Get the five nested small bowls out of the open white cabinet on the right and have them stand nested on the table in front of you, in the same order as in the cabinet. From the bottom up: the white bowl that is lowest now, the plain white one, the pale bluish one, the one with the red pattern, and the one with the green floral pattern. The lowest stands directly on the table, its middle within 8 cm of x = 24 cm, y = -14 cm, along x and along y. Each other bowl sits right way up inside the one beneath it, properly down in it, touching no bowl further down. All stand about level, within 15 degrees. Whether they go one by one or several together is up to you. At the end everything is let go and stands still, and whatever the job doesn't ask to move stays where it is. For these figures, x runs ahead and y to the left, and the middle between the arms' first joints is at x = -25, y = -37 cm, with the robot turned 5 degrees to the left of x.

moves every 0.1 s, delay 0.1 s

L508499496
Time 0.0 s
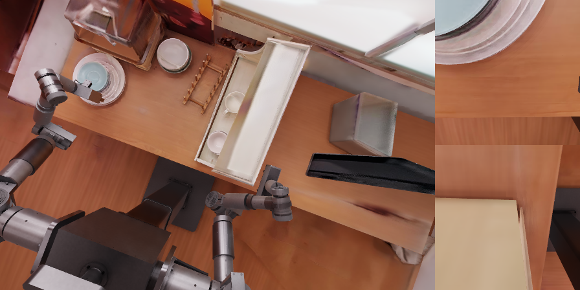C588 R552777220499600499467499406080e500756201 L363773314499600500593501464080e323751276

R503500498 L516497493
R503500498 L530496487e511494506
R501500499 L541495482500500499500e515493507
L550494478500496496500
L560494474499492492500
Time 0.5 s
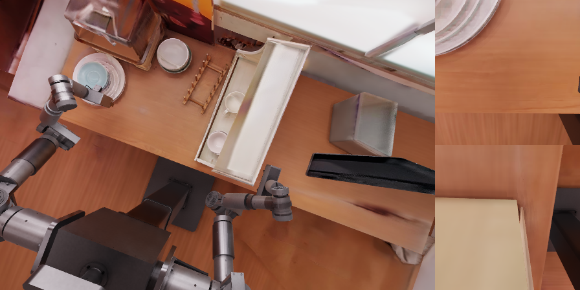C588 R552777220499600499467499406080e501756201 L377772307500600499595500468080e330751277

L565495471498489488500e533506492
L566495470498486486500e527507490
L562496471497484485500
L564498469497482483500
L564500468496480482500
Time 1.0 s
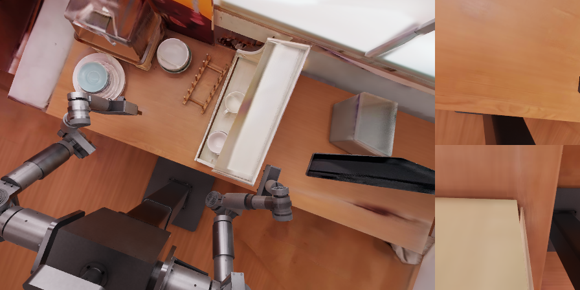C588 R552777220499600499467499406080e501756201 L415769292528596501596472502080e350757268

L565500467496480481500e521523466
L564501468497481482500e516521467
L561503468497482484500
L562504466496483485500
L562505465496485486500e516514466
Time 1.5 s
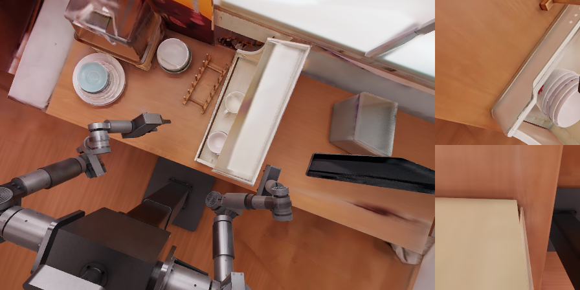C588 R552777220499600499467499406080e500756201 L446768280553584512576446537080e361767251

L560506466498490490500e514506477
L557507469499493493500
L549505473499496496500
L541505477e519492496
L531503484e512491506
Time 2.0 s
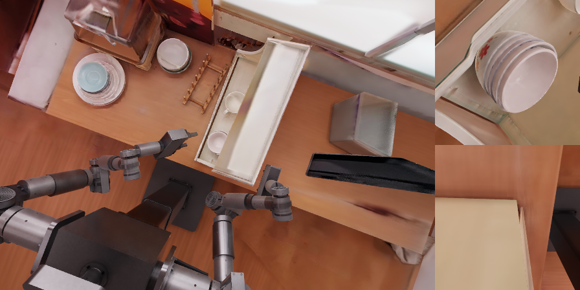C588 R552777220499600499467499406080e500756201 L477772264562576519559438552080e372769237

L521501490
L510500494
L502499497
hold
hold
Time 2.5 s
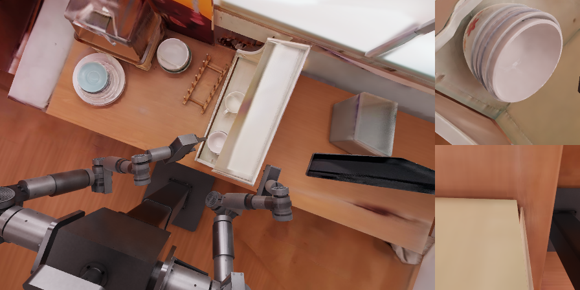C588 R552777220499600499467499406080e500756201 L483773261562576519560438551080e376767238

L506504496499500500500
L512508493499500501500
L516516490496501505479
L519522489493501508479e515482517
L520523493494500506480e511482521
L517524499498501505484
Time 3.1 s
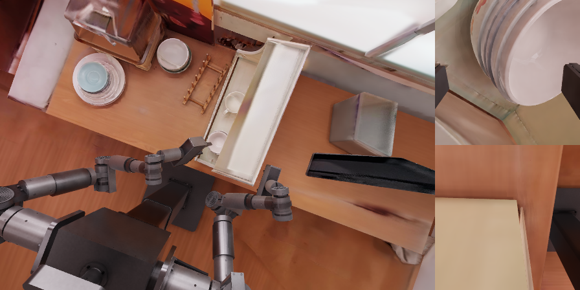C588 R552777220499600499467499406080e500756201 L490781257557581513564447556057e381763240

L513523499499501503493
L512520500
L509518500
L507515501
L506511501
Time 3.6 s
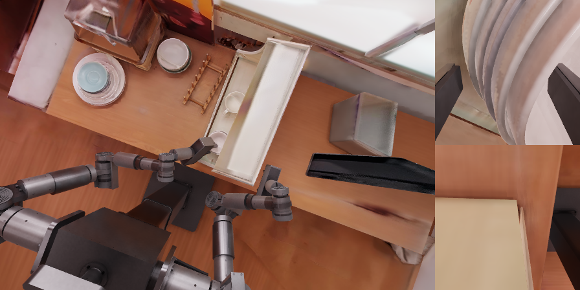C588 R552777220499600499467499406080e500756201 L497792256554583511566450556047e383759243

L504508501
L502504500500500500460
L500501500500500500460
L500499500501500500474
L500500500500500500478
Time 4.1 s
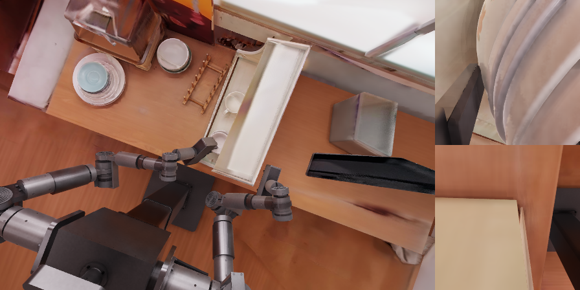C588 R552777220499600499467499406080e500756201 L499795256554584511566451557023e383759244

L500500499500501500478
L500499500501501500478
L500497500
L500496500
L500493500
